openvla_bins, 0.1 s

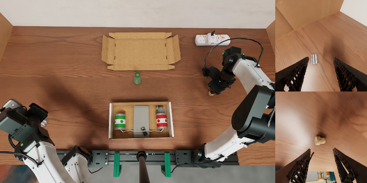R 402 -13 776, 17 39 91, 81 -58 10, 58. L -445 87 625, -59 -27 76, 62 -75 22, 66. Camera 790, 1 -32 -95

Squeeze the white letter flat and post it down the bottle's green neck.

128 128 128 127 127 118 156 124 132 135 126 126 123 174
